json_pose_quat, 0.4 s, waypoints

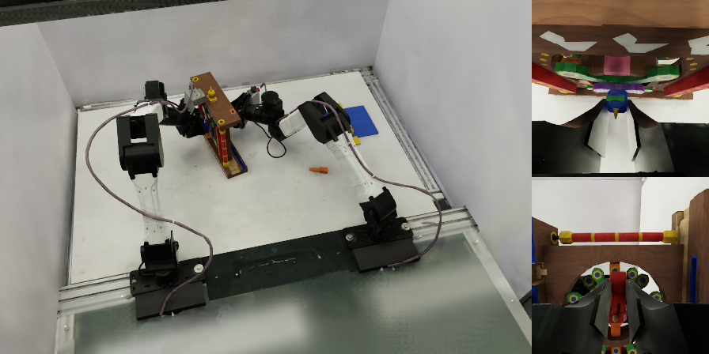R 513 72 111, 52 86 -2, -1 -1 -100, 17. L 451 139 117, 24 -83 -50, -96 -27 -1, 22. Camera -595 162 1148, 61 -14 -78, -22 -98 0
{"right": {"position": [0.513, 0.072, 0.111], "rotation": [0.675, -0.687, 0.192, -0.189], "gripper": 0.017}, "left": {"position": [0.451, 0.139, 0.117], "rotation": [0.299, 0.688, -0.523, 0.404], "gripper": 0.022}}

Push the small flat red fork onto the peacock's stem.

{"right": {"position": [0.510, 0.070, 0.114], "rotation": [0.679, -0.685, 0.185, -0.188], "gripper": 0.000}, "left": {"rotation": [0.299, 0.689, -0.524, 0.403], "gripper": 0.000}}
